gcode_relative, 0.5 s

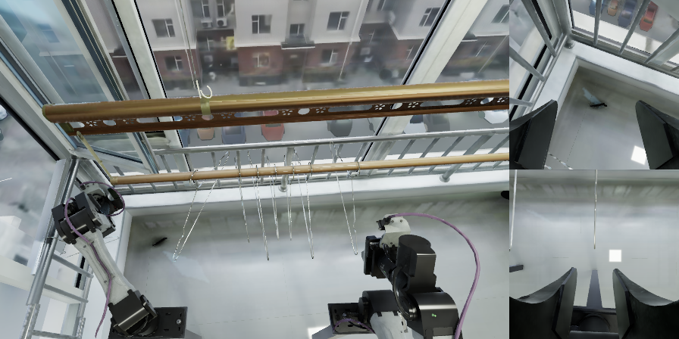R 134 -303 176, 76 4 -65, 5 -100 0, 39. L 479 615 -161, 82 33 -46, 40 -92 6, 86. Camera -105 12 961, 55 -1 -84, -2 -100 0

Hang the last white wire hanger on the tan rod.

T1 G91 G1 X0.0 Y0.0 Z0.0 A0.0 B0.0 C0.0 S39.4
T2 G91 G1 X-27.1 Y38.3 Z-24.4 A-0.8 B2.8 C13.9 S87.0
